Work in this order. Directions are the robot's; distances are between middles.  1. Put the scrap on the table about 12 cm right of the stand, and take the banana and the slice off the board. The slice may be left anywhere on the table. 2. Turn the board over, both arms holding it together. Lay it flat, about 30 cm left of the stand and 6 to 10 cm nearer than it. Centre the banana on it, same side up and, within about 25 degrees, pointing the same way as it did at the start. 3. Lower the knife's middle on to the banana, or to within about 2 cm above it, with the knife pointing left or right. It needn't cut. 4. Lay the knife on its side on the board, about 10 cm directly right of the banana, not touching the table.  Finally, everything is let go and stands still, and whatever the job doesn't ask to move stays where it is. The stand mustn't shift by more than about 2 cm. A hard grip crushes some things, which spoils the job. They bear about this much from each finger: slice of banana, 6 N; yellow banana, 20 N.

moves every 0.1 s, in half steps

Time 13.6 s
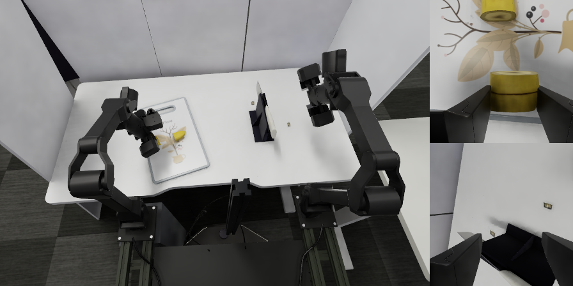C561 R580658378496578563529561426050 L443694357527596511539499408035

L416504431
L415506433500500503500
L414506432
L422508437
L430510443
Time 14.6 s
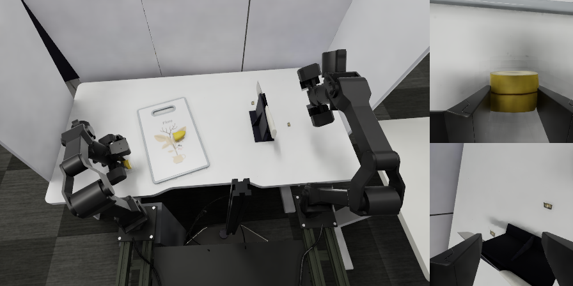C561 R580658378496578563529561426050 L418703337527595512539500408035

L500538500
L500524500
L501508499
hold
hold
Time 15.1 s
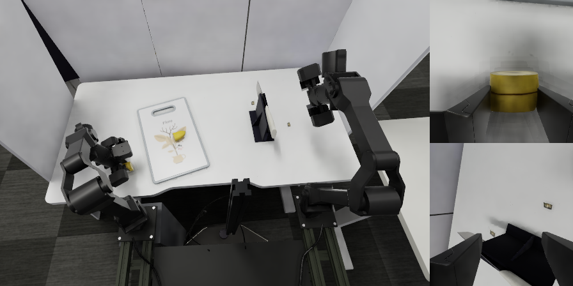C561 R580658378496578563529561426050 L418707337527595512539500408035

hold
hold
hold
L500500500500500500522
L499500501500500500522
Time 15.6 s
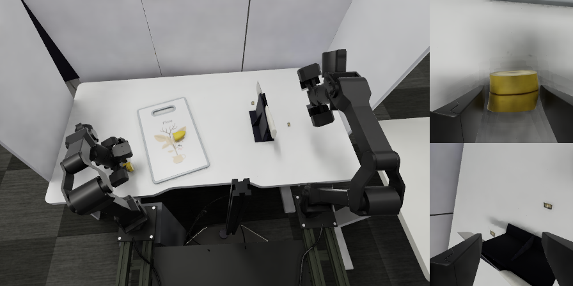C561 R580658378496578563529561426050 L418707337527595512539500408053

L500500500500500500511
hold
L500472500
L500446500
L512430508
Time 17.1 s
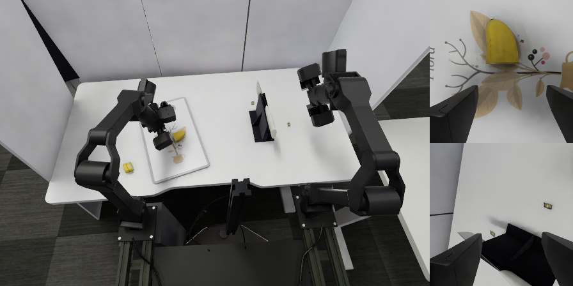C561 R580658378496578563529561426050 L459693366527596511538499408058

L564498548
L533498526
L510498509
hold
hold
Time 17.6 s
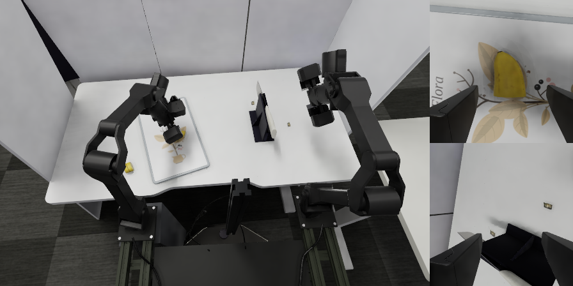C561 R580658378496578563529561426050 L465692371527596511539500408058

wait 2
L504520501500498500500
L506540502499494499500
L506546500
L501540501
L501538501
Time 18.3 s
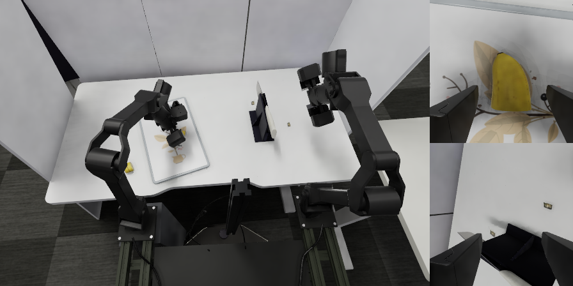C561 R580658378496578563529561426050 L466701371527596511541499409058

L501536501
L501522499
L500508497
hold
hold
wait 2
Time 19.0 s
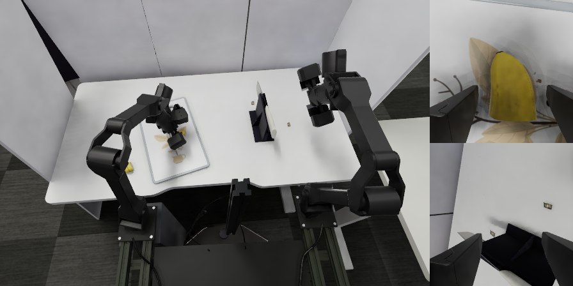C561 R580658378496578563529561426050 L466705371527596511541499409058

L500500500500500500472
L500500500500500500472
L500500500500500500486
hold
hold
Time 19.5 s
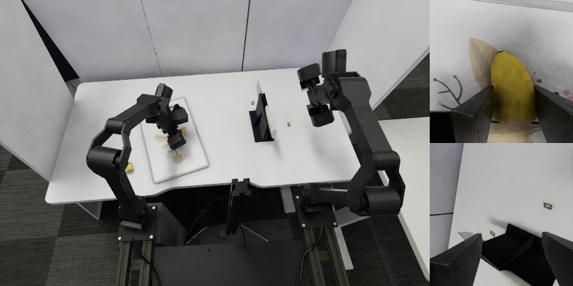C561 R580658378496578563529561426050 L466705371527596511541499409031

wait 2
L500478500
L497456500
L500446500
L500448497
L501468501
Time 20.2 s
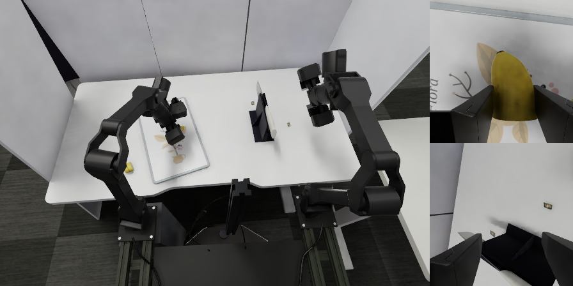C561 R580658378496578563529561426050 L466696371527596511541499409031

L500488500
hold
hold
L473500495
L445504489
L411502483
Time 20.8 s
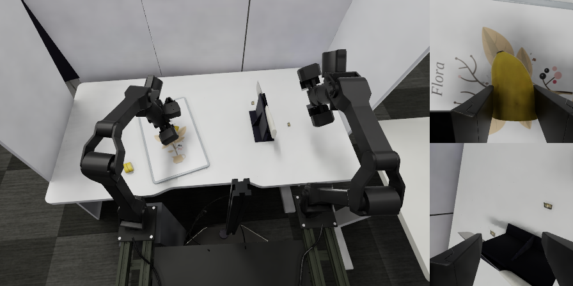C561 R580658378496578563529561426050 L458694370527596511541499409031

L395502480
L385502479501500501500
L384502477
L384502477
L384504477500500503500
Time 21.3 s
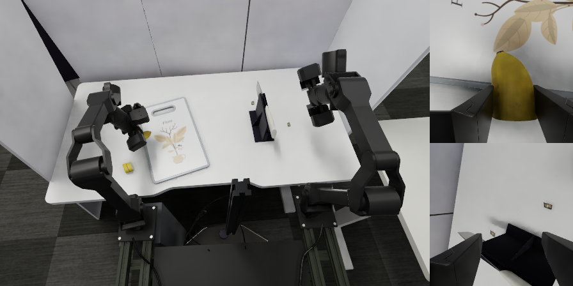C561 R580658378496578563529561426050 L430695365527595512542499409031

L385502479
L385500479
L387502480
L391504481
L424514486
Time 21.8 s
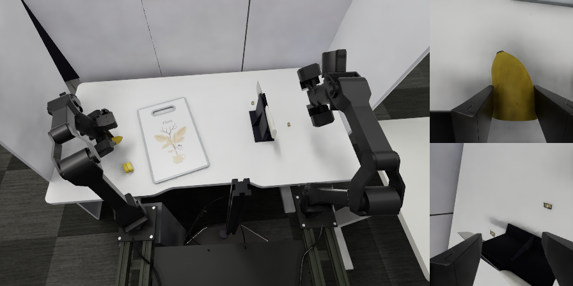C561 R580658378496578563529561426050 L403696360527595512542500409031

L454524491
L483536498
L492540501
L497540500
L499540501
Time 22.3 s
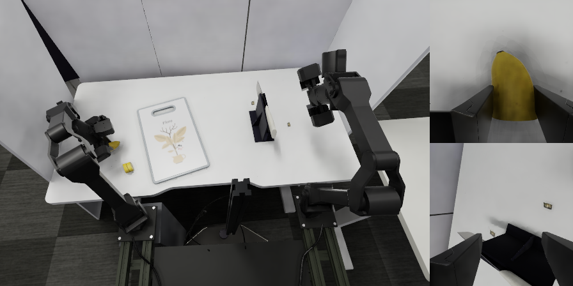C561 R580658378496578563529561426050 L399705359527595512542500409031

L499524501
L500510500
hold
hold
hold
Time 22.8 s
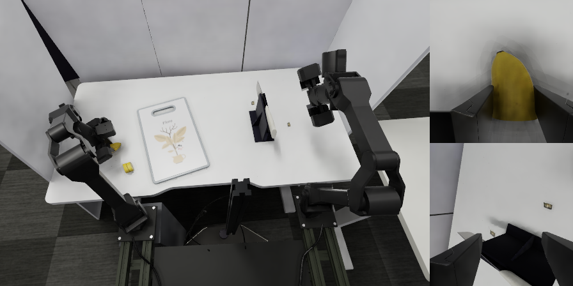C561 R580658378496578563529561426050 L399707359527595512542500409031

hold
L500500500499500501534
L500498500499500501534
L499500499500500500521
L499498501
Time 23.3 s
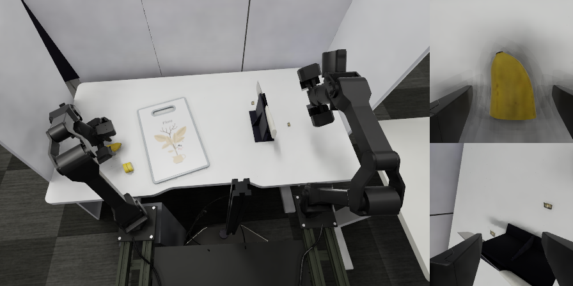C561 R580658378496578563529561426050 L399707359527596512541500409067

L500474500
L500448500
L503430503499494499500
L510428506497486497500
L524452527491462492500
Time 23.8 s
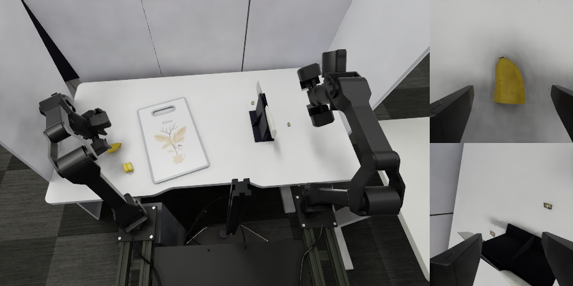C561 R580658378496578563529561426050 L399695360527595512545498411065

L538478542485442487500
L544498550483428483500
L547500552483426483500
L546502554483426483500
L547500555483424483500
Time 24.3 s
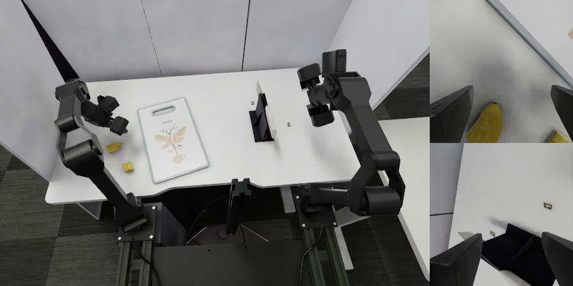C561 R580658378496578563529561426050 L410693374531594515588478458065

L547500555482424481500
L547502555482424481500
L547502555481424483500
L546502554482426484500
L546500554483426483500
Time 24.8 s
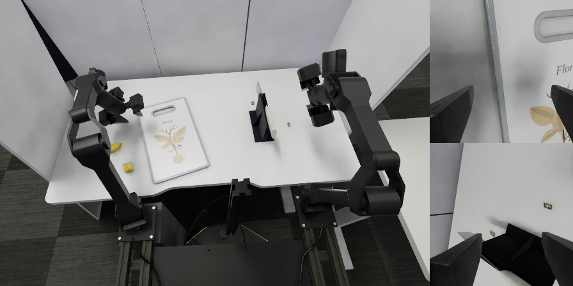C561 R580658378496578563529561426050 L420694387531593520590465524065

L547502555483424483500
L547502555482424481500
L547500555482424481500
L546502554482424481500
L546500554481424483500
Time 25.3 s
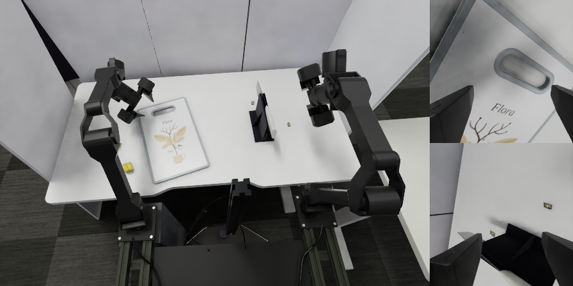C561 R580658378496578563529561426050 L431695400529593525550464579065

L546502554481426483500
L546504554481426483500
L546502554482426484500
L543502554482426484500
L537500543486438485500
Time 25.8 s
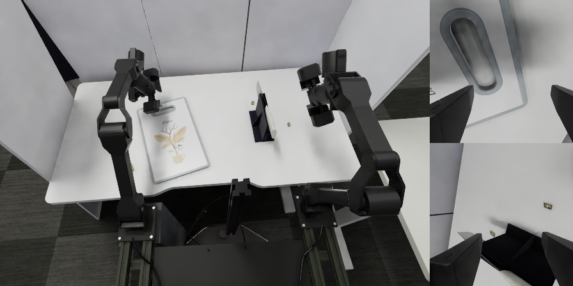C561 R580658378496578563529561426050 L442696411524594526488477596065

L530500535488448487500
L515500519494474495500
L505500507499492499500
hold
hold
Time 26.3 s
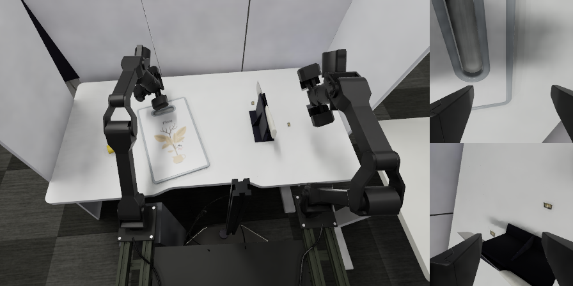C561 R580658378496578563529561426050 L445697414522594526471481594065

hold
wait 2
L495520503495496509500
L490540505491492516500
L495544503492494515500
L496538502496496507500
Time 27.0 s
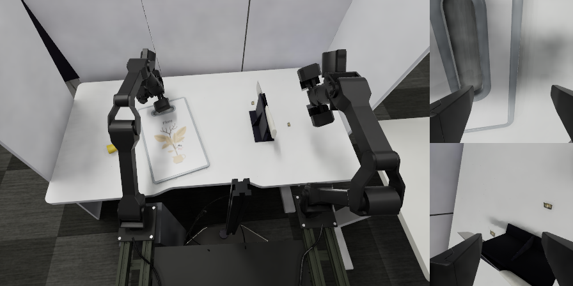C561 R580658378496578563529561426050 L444703414514597522469483594065

L499530501
L500526500
L499518501
L500514500
L499504501
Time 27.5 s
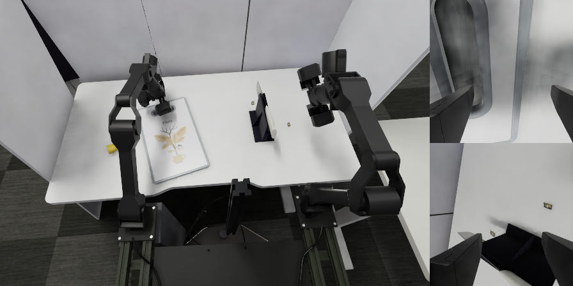C561 R580658378496578563529561426050 L444708414513597522469483594065

hold
hold
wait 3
L503504500
L500508500
L500508500
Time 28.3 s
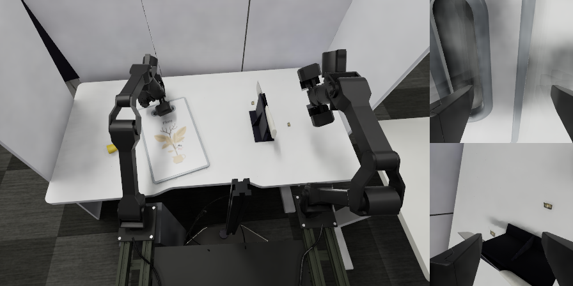C561 R580658378496578563529561426050 L444709414513597522469483594065

L500508500
L500508500
L499508499
L500500500
L500500500
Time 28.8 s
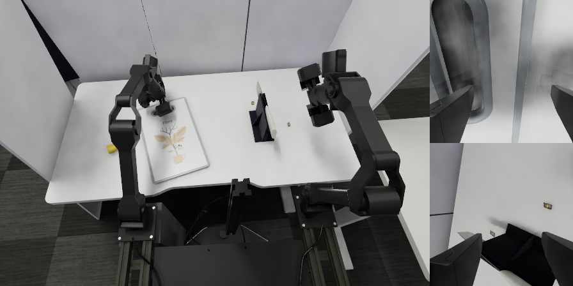C561 R580658378496578563529561426050 L444709414513597522469483594065

hold
hold
hold
L502502491497500503500
L503500484495500506500
L507504471488498513500
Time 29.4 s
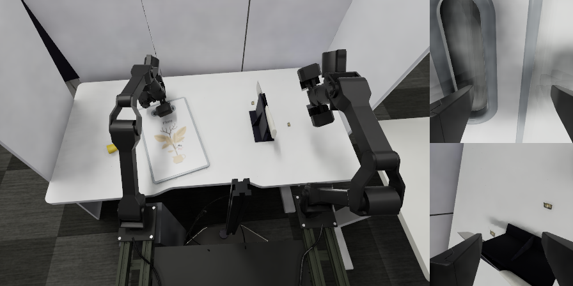C561 R580658378496578563529561426050 L445709413510597520470484594065

L506502466484496518500
L509504460479496521500
L510504458477498523500
L507508458477498523500
L507506458480498522500
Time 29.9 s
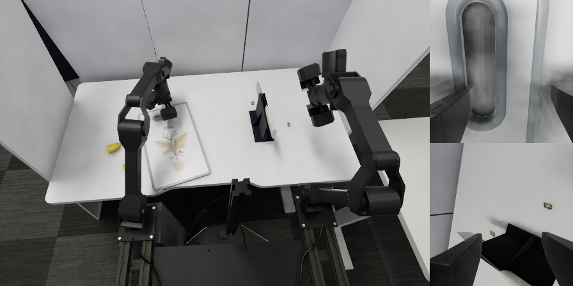C561 R580658378496578563529561426050 L446709404493600505470493595065

L508506461480498522500
L509506463480498522500
L504504477487498512500
L499502492
L499500499
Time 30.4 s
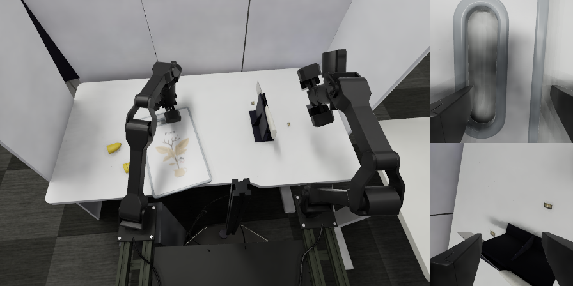C561 R580658378496578563529561426050 L448710397480598492469501595064

hold
L500502500
L500506500
L499510501
L500500500
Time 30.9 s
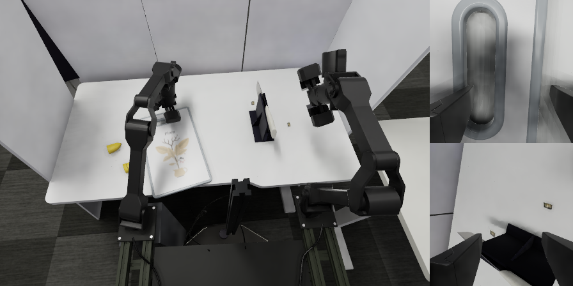C561 R580658378496578563529561426050 L448710397480598493469501595064

L500500500
L500502500
L500500497
L500498497
hold
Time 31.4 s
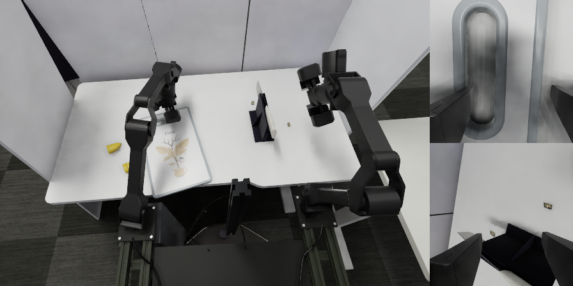C561 R580658378496578563529561426050 L448710397480598492469501595064

hold
hold
L500500500500500500460
L500500500500500500460
L500498500500500500460
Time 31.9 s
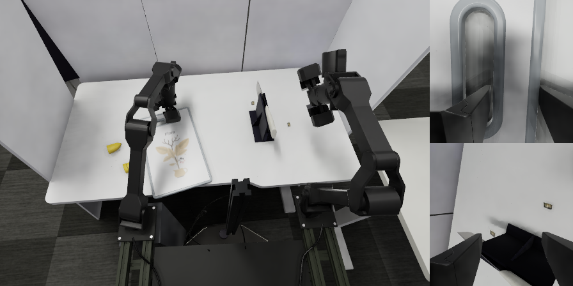C561 R580658378496578563529561426050 L448710397480598492469501595036

L500500500500500500464
L500500500500500500465
L500498503501500499465
R480490522506498505500 L501476499509500502490
R463482542513498512500 L501452496516500506490
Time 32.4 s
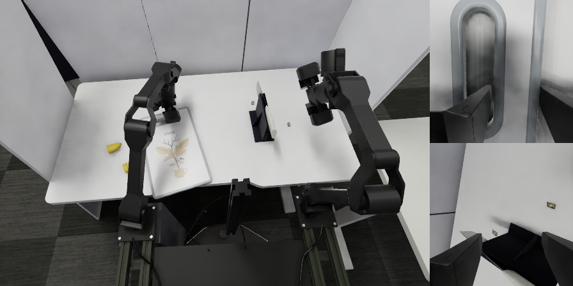C561 R578657380495576564528563428050 L448708397479598495469498595036

R440472567518496519500 L502430491522498509490
R431466581523496523500 L502420491525498508490
R426462587524494524500 L502418489525500508490
R423464587524494524500 L503418487526500510490
R425464588524496524500 L505418483526500510490
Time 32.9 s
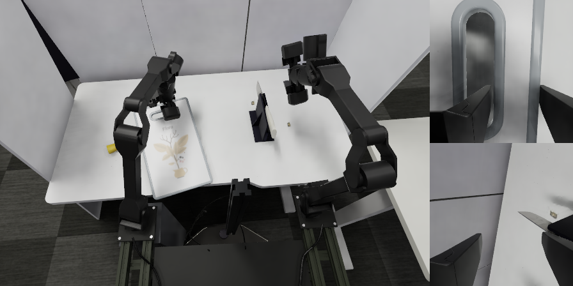C561 R560649401479560577517580443050 L449689394472595515470477593035

R423464587524496524500 L507418480526500510490
R419464580523494526500 L500422484522508509490
R411466574523492528500 L499426489516518506490
R403466558520488531500 L495432493512526505490
R397468547519486533500 L495438493509532505490
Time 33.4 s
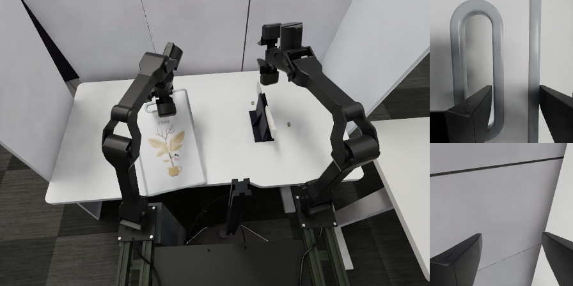C561 R538641420462537585499591460050 L449671391470590532484462591034

R390468539519484533500 L494442492509532505490
R387470537518484534500 L494444489509532505467
R389470535518484534500 L492446488507532504467
R389468535518484534500 L492448488507532504467
R388474524515482535500 L492450485509532502490
